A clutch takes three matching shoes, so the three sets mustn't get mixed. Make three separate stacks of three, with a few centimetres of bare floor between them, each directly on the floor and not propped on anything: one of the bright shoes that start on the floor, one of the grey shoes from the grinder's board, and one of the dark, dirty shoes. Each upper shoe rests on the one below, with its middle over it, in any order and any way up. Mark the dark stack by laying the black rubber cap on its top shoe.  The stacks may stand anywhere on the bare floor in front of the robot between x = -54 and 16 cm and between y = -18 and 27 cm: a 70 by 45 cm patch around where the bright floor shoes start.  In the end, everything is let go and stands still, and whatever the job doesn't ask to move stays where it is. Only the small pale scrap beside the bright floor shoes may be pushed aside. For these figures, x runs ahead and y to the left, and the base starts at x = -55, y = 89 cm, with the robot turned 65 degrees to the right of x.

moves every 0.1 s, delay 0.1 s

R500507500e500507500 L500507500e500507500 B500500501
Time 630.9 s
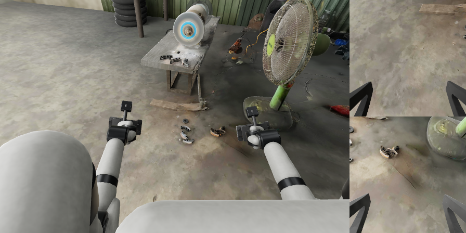C546 R591660381517567573597476500089e577606265 L447654386487563577598518502089e458606267

R498513501e500514500 L499512501e499514500
R498519500e500520500 L499517501e499520500
R499521500e500522500 L499520501e499522500
R499521501e499522500 L499521501e500522500
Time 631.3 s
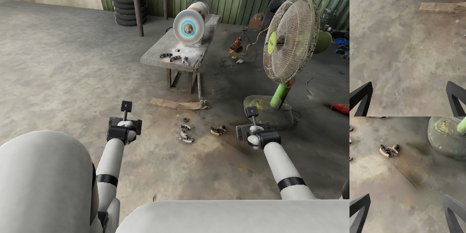C546 R587658381516567573597476501089e575603265 L443652384486563577598518503089e456603265

R499522501e499522500 L499521501e500522500
R498521501e500522500 L499521501e499522500
R499521500e500522500 L499520501e499522500
R499521500e500522500 L499521500e499522500
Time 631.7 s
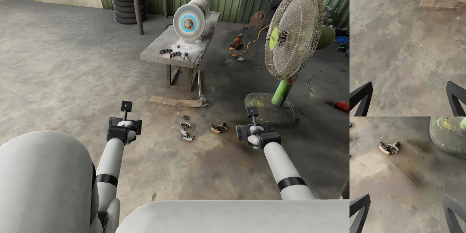C546 R585662379516567573597476500089e572607263 L441656383487563577598518502089e453607264

R499522500e499522500 L499521500e500522500
R498521501e499522500 L499521501e500522500
R499521501e500522500 L499520501e499522500
R499521501e500522500 L500520501e499522500
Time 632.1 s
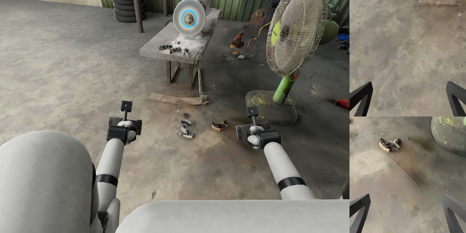C546 R589661382516567573597476500089e576606266 L445655386487563577598518502089e457606267

R499521501e500522500 L499521501e499522500
R498522500e500522500 L499521500e500522500
R499521500e500522500 L499521500e500522500
R499521500e500522500 L499521501e499522500
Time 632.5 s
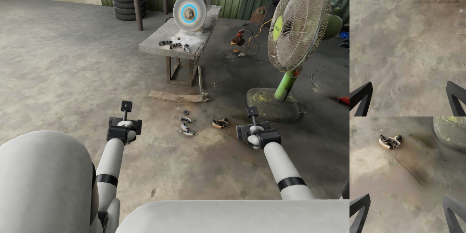C546 R588660381516567573597476501089e575605266 L443653385486563577598518503089e456604266

R498521501e499522500 L499521501e499522501
R498522501e499522500 L499520501e499522500
R499522501e500522500 L499520501e500522500
R499521500e500522500 L499521501e500522500
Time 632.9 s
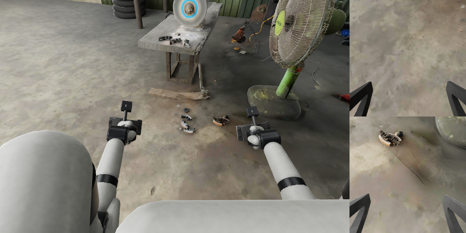C546 R591662385517567572597476500089e577607269 L447656390487563577598518501089e458607270

R499522500e500522500 L499521500e499522500
R498522500e500522500 L500520501e499522500
R498521501e500522500 L499521501e499522500
R499521501e499522500 L499521501e500522500
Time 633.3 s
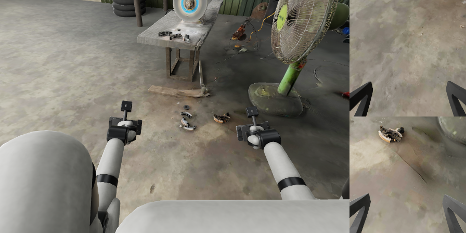C545 R586658383516567573597476500089e573603267 L442652387487563577598518502089e454603268

R499521501e499522500 L499521501e500522500
R499521500e500522500 L499521500e499522500
R499522500e500522500 L500520501e499522500
R499522501e500522500 L499520501e499522500
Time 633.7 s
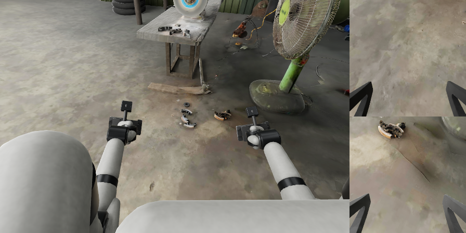C546 R592663382516567573597476501089e579608266 L448656386487563577598518502089e460607267

R498521501e500522500 L499521501e500522500
R498522500e500523500 L499521500e500522500
R499521500e500522500 L499520501e499522500
R499522500e499522500 L499521501e499522500
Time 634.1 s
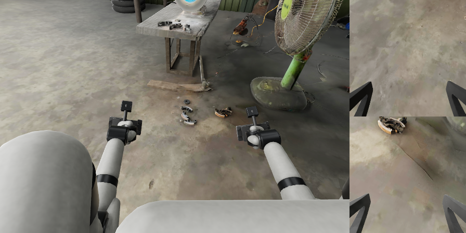C546 R591658383516567573597476500089e578603267 L447652388487563577598518502089e458603268

R499521501e499522500 L499521501e499522500
R498521501e500522500 L499520501e499522500
R499521501e500522500 L499521500e499522500
R499521501e500522500 L499521500e500522500
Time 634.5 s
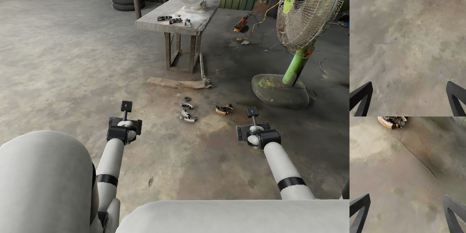C545 R585661382517567572597476499089e570605266 L440654388488563577598518501089e451605268

R498516500e500516500 L500515501e500516500
R498510500e500510500 L499508501e499510500
R499505501e500506500 L499503501e499506500
R499503501e500506500 L499502501e499505500
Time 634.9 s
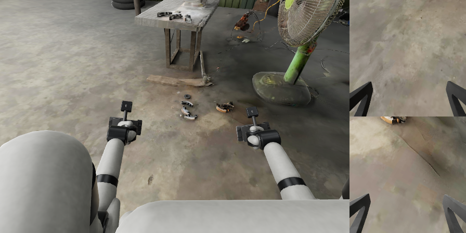C546 R589659382516567573597476501089e576603267 L445652386487563577598518502089e457603267

R499503500e500506500 L499503501e499506500
R499504500e500506500 L499504501e499506500
R499502501e500505500 L499503501e499505500
R499502501e500505500 L499502501e499505500
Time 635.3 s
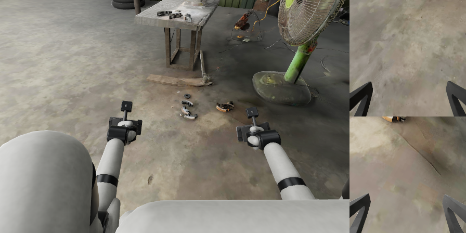C546 R589659382516567572597476501089e576603267 L445652386487563577598518502089e457603267

R499502501e500506500 L499502501e499506500
R499503501e501507500 L499502501e499507500
R499504501e501506500 L499504500e499506500
R499503501e500505500 L499503500e499505500
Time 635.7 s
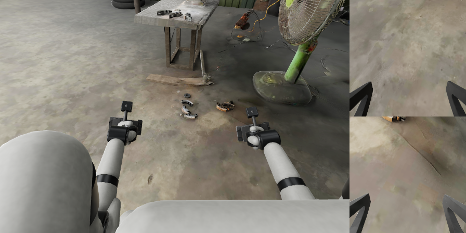C546 R589659383516567573597476501089e576603267 L445652386487563577598518502089e457603267

R499503501e500505500 L498502501e498504500
R499503500e501506500 L498502501e498505500
R499503500e501507499 L499503501e498506500
R499503501e500507500 L499504501e499506500
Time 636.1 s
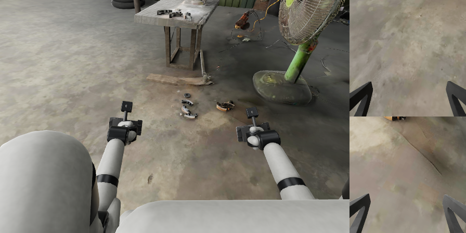C546 R592658383516567573597476501089e579602268 L448651387486563577598518503089e460602268

R498502501e500505500 L499503500e499505500
R499503501e501505500 L499502500e499505500
Re501505500 Le498505500
Re501505499 Le498504500
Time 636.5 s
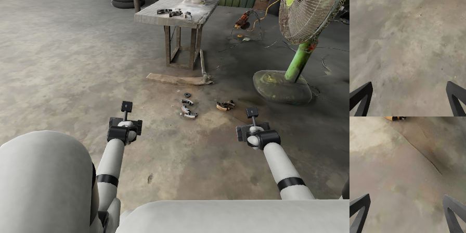C546 R592658383516567573597476501089e579602268 L448651387486563577598518503089e460602268

Re501504500 Le499503500
R498499501e500502500 Le499501500
R498498501e500501500 Le499500500
R498499501
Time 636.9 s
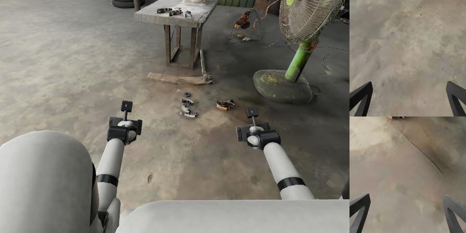C546 R585658386516567573597476501089e573602270 L441651389486563577598518503089e454602270

hold
hold
hold
hold
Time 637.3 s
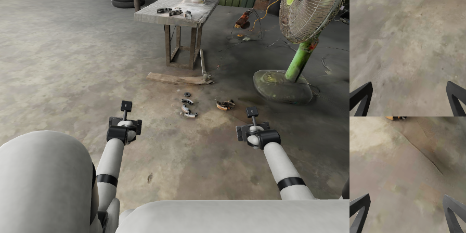C546 R585658386516567573597476501089e573602270 L441651389486563577598518503089e454602270

R500503495498496500500 L511504492498503500500
R499505491495492501500 L523507483496506499500
R499510484490483502500 L543515468491513498500
R497513479486477501500 L554524455486518498500
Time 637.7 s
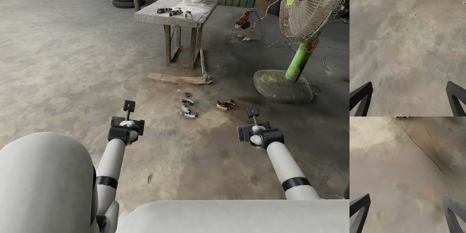C546 R585658384509570571597477510089e577601269 L447650386491565576598518496089e452603267

R501513476484474499500 L559525450484522500500
R502508480485473498500 L557522452483524502500
R503506484486473496464 L555519454483525504460
R504507484486473494464 L553518455483526505460
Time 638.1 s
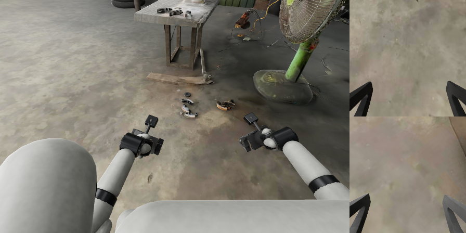C546 R583663375486584553587484548083e592593269 L472660366513581557592512462083e447602261

R506509482485473492477 L551512461485527507467
R506508483486473492500 L549512463485527509488
R506506485487473490500 L551514462486527512500
R506507484488472488500 L551516461486526513500
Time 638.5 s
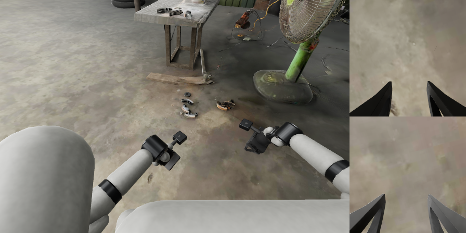C546 R582667368479594528560490579052e599582275 L496667347522593529569506428042e443596269

R503508482489472487500 L557513463489525512500
R504508481490473487500 L556510467491524512500
R504509481492475487500 L557511466493522512500
R505509481493477488500 L559511465495520511500
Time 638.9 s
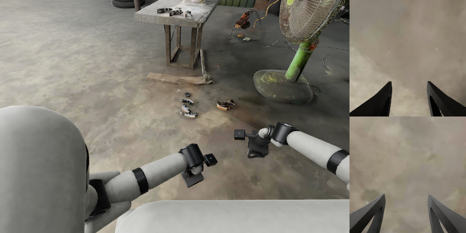C546 R582670361489599507524495597052e600575280 L517674329510599505539501408042e454592282

R505508484495484491500 L548507474497513507500
R505506488497489493500 L536504483498508503500
R506503494498495496500 L515502497500503502500
R503501497499498498500 L504503498
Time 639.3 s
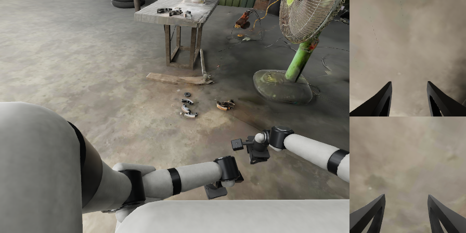C546 R583672355499600501504499600052e601573281 L534677319502600500523499403042e470591288

hold
R502501499
R502502499
R502502499
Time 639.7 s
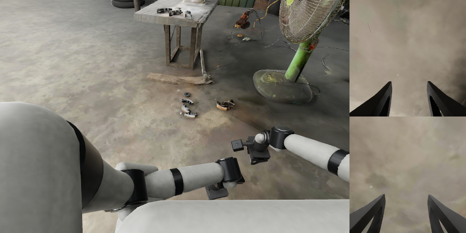C546 R583672355500600501504499600052e601573281 L534677319501600500522499402042e472590288

R501501499
hold
R501501499
hold
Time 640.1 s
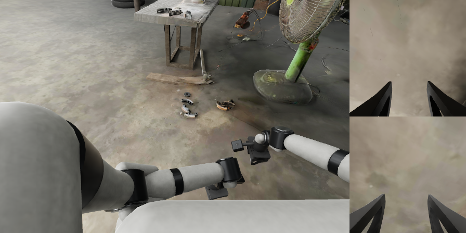C546 R584673355500600501503499600052e601573282 L534677319500600500522500402042e472590288

B505501499
B510502498
B515503497
B518504496
B519504496
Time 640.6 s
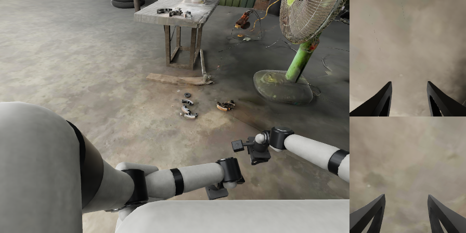C546 R589676350500600500502500600052e606576277 L539681314500600500523500403042e477594283

B519505496
B519505496
B519505496
B519505495
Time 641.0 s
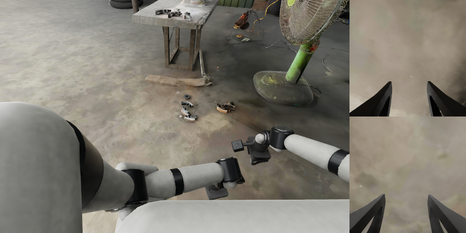C546 R586674351500600500504500600052e603573278 L536678316500600500521500402042e474591286

B519505496
B519505496
B518505495
B519505495
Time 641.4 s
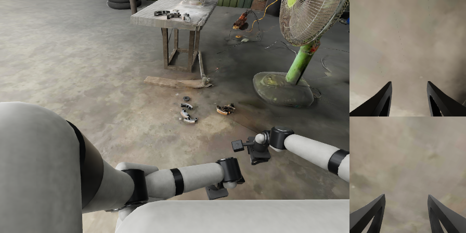C546 R587673351500600500504500600052e604573277 L537678315500600500521500402042e475591285

B519505496
B519505496
B519505496
B519505496
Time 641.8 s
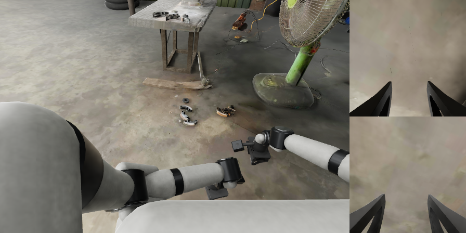C547 R591674351500600500505500600052e606574277 L540679316500600500520500402042e477592286

B518505495
B518505495
B519505496
B519505496
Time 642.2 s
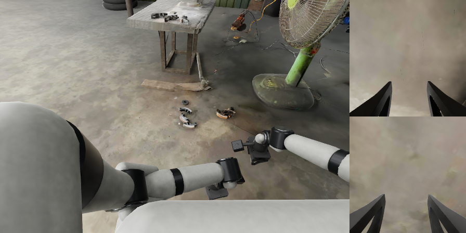C546 R584679350500600500504500600052e600579276 L534684314500600500521500402042e471597284

B519505496
B519505496
B519505495
B519504495
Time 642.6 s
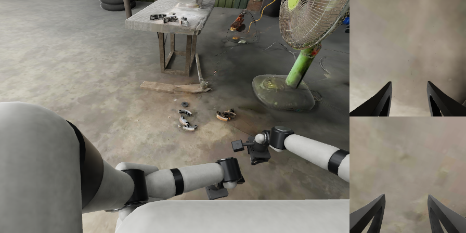C546 R588671354500600500504500600052e605571280 L538676318500600500521500402042e476589288

B519504496
B519505496
B518505496
B519505496
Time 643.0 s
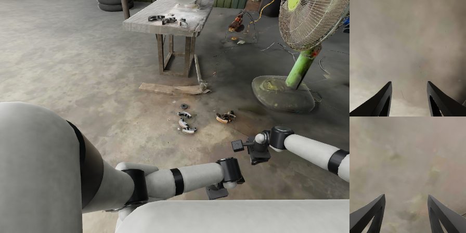C546 R589673351500600500504500600052e606573278 L539678316500600500521500402042e477591285

B519505496
B519505495
B519505495
B519505495
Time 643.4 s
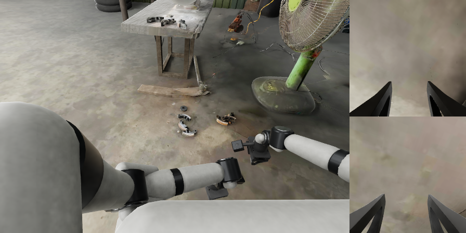C546 R588674353500600500504500600052e604573280 L538679318500600500521500402042e475592287

B518505496
B519505496
B518505496
B519505496
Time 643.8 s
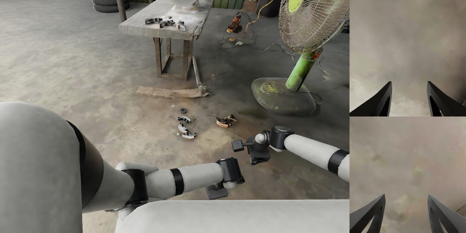C546 R584674351500600500505500600052e600574277 L533679316500600500520500402042e471592286

B519505496
B519505496
B519505495
B519505496
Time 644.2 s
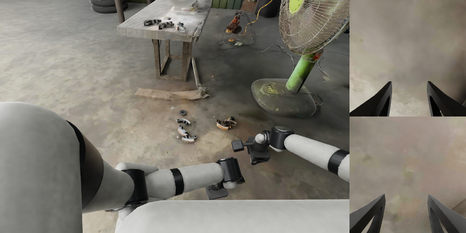C546 R587675353500600500504500600052e603575279 L537680317500600500521500402042e474593287

B519505496
B519505496
B519505495
B518505495
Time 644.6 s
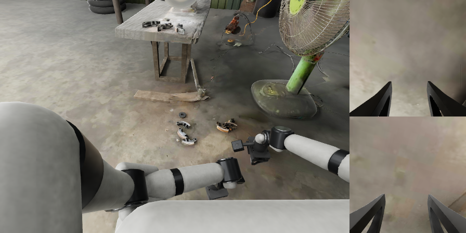C546 R587674354500600500503500600052e605574281 L538679318500600500522500403042e476592287

B518505495
B518505496
B519505496
B519505496
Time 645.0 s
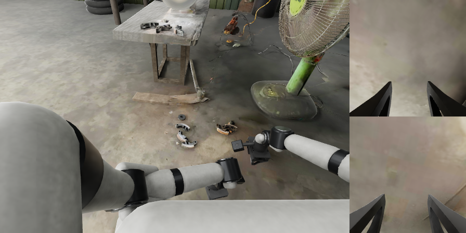C545 R587673354500600500504500600052e603573280 L537678318500600500521500402042e474591288

B519505496
B519505496
B519505496
B519505495
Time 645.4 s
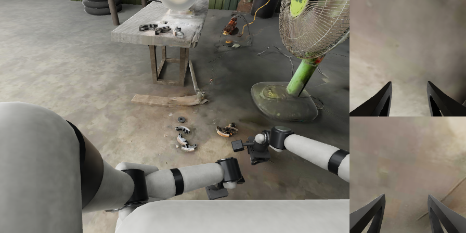C546 R587677352500600500504500600052e603577278 L536682316500600500520500402042e474595286

B519505495
B519505495
B518505496
B518505496
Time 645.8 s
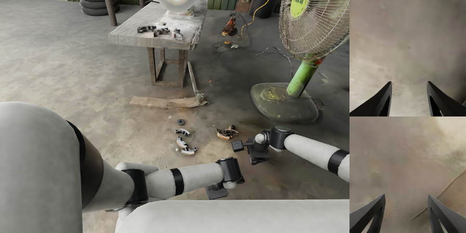C546 R588671349500600500503500600052e605571276 L538676313500600500522500402042e476589282

B518505496
B519505496
B519505496
B519505496
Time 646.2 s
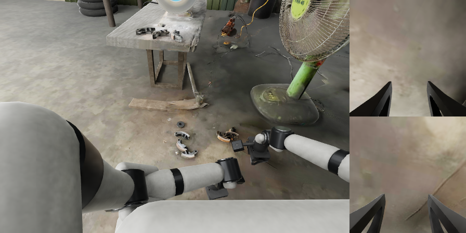C545 R588672353500600500503500600052e605572279 L538677317500600500522500402042e476590286

B519505495
B519505496
B519505495
B519505495
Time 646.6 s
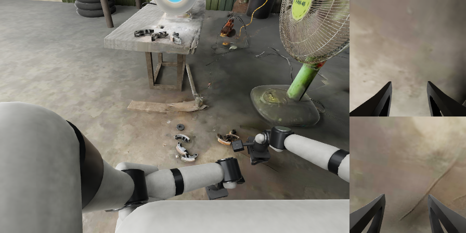C546 R587673354500600500503500600052e603573281 L537678318500600500522500402042e474591288

B519505496
B518505496
B518505496
B518505496
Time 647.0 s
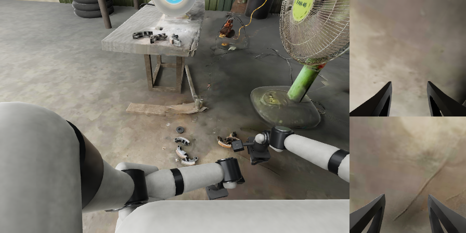C545 R587673352500600500505500600052e603573278 L536678317500600500520500402042e474591287

B519505496
B519505495
B519505495
B519505496
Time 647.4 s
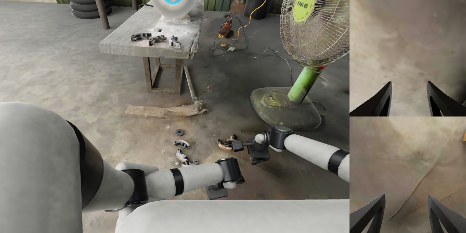C545 R585673351500600500504500600052e601573277 L535678315500600500521500402042e472591285

B519505496
B519505496
B519505496
B519505496
